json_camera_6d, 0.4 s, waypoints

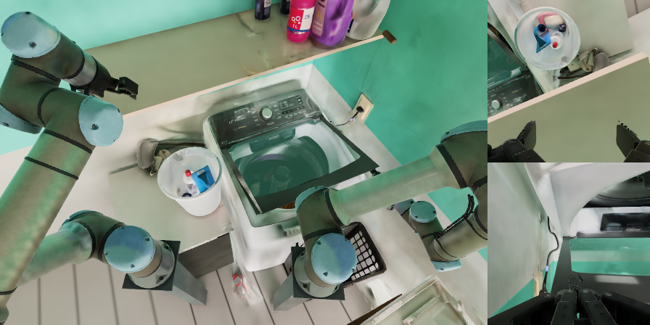R 564 36 1179, -39 -70 60, -92 33 -21, 1. L -350 -190 756, 3 7 100, -100 -5 3, 88. Camera 603, -1 -53 -85
{"right": {"position": [0.564, 0.036, 1.179], "rotation": [0.056, 0.633, 0.772, -0.921, 0.332, -0.206], "gripper": 0.001}, "left": {"position": [-0.350, -0.190, 0.756], "rotation": [-0.049, 0.997, -0.067, -0.998, -0.047, 0.032], "gripper": 0.088}}

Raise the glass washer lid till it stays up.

{"right": {"position": [0.522, -0.038, 1.124], "rotation": [0.123, 0.747, 0.653, -0.921, 0.330, -0.204], "gripper": 0.000}, "left": {"position": [-0.350, -0.190, 0.756], "rotation": [-0.049, 0.997, -0.067, -0.998, -0.047, 0.032], "gripper": 0.088}}
